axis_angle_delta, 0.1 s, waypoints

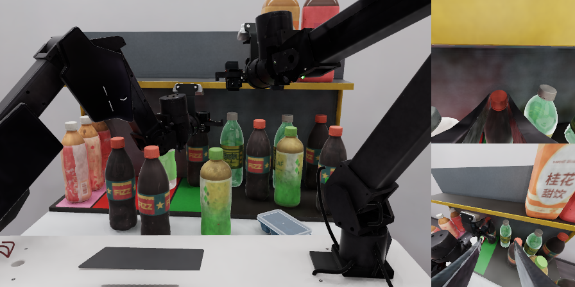R 331 -143 330, 94 28 -21, 29 -96 0, 54. L 498 -14 216, 99 -14 6, -14 -99 0, 29. Camera -465 -119 404, 96 5 -27, 5 -100 0

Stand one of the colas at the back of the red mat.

right position: 0.0 0.0 0.0; rotation: -0.38 -0.46 -0.80 0.6; gripper: 5.5
left position: 0.0 0.0 3.0; rotation: 0.37 0.64 -0.67 0.3; gripper: 1.2
